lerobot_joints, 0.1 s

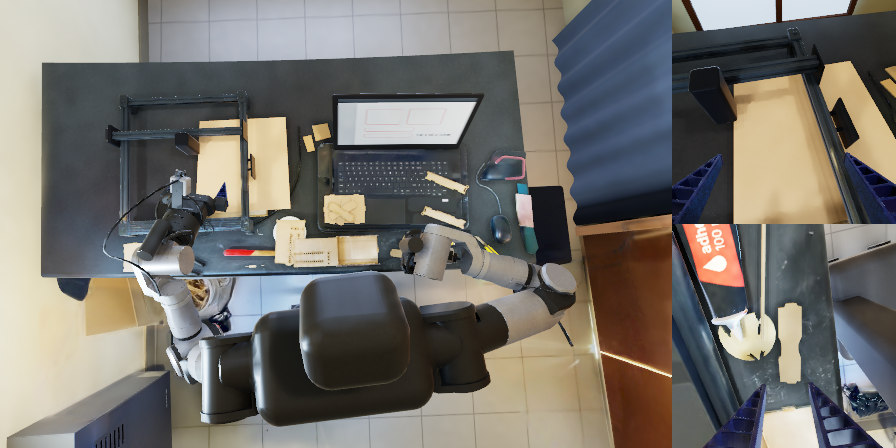R joints -13 -67 34 -148 -51 91 83, 171 -218 58, 1 -1 -100, -96 27 -1, 37. L joints -2 28 23 -126 47 74 102, 433 315 168, 77 -22 -60, -27 -96 1, 103. Camera 175 -14 1234, 9 -1 -100, -13 -99 0
{"right_j1.pos": -13.0, "right_j2.pos": -66.7, "right_j3.pos": 33.6, "right_j4.pos": -147.7, "right_j5.pos": -51.0, "right_j6.pos": 91.2, "right_j7.pos": 83.2, "right_grip.pos": 36, "left_j1.pos": -2.5, "left_j2.pos": 27.8, "left_j3.pos": 23.3, "left_j4.pos": -126.1, "left_j5.pos": 47.2, "left_j6.pos": 74.4, "left_j7.pos": 102.4, "left_grip.pos": 100}

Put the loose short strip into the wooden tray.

{"right_j1.pos": -11.9, "right_j2.pos": -66.8, "right_j3.pos": 33.4, "right_j4.pos": -147.7, "right_j5.pos": -51.0, "right_j6.pos": 90.4, "right_j7.pos": 83.7, "right_grip.pos": 35, "left_j1.pos": -2.5, "left_j2.pos": 27.8, "left_j3.pos": 23.3, "left_j4.pos": -126.1, "left_j5.pos": 47.2, "left_j6.pos": 74.4, "left_j7.pos": 102.4, "left_grip.pos": 100}
